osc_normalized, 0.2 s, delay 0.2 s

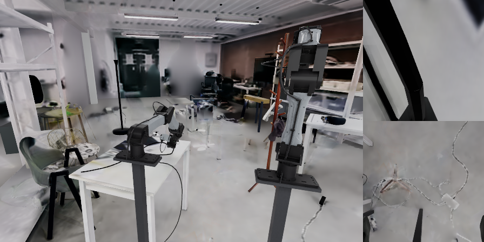R 268 -357 1323, 46 -1 -89, -2 -100 0, 98. L 598 380 814, 40 56 -73, 85 8 53, 5. Camera -707 -110 1425, 92 27 -28, 28 -96 0

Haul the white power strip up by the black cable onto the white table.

[0.000, 0.000, 0.000, 0.000, 0.000, 0.000, -1.00, 0.007, -0.020, -0.026, -0.008, 0.024, -0.005, 1.00]
